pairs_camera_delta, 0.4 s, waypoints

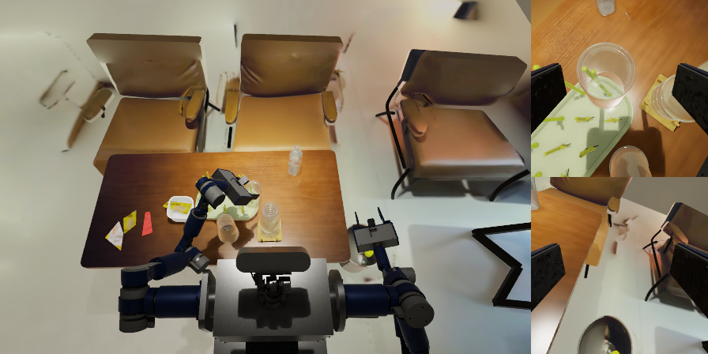R 428 153 1340, 3 -62 79, 94 -24 -23, 86. L -67 50 1331, 46 9 88, 62 68 -39, 85. Camera 1414, -1 -50 -87

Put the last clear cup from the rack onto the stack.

R: position x=-2 y=-1 z=-1 rotation rx=-0.1 ry=+0.0 rz=-0.1 | L: position x=-14 y=-5 z=+26 rotation rx=-0.1 ry=-1.0 rz=-0.6 grip=+1
